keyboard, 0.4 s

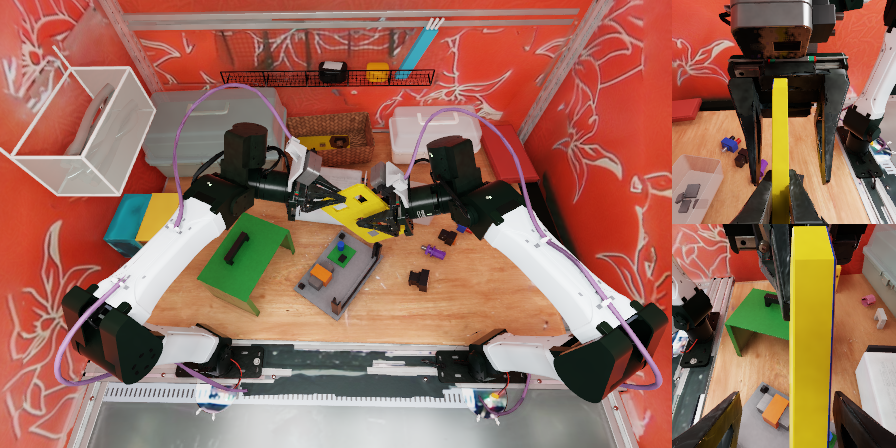R 41 544 348, -92 39 6, 8 2 100, 49. L -3 506 358, 98 18 -9, -9 -2 -100, 7. Camera 845, -2 86 51, 100 2 0

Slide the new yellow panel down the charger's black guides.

L> x7
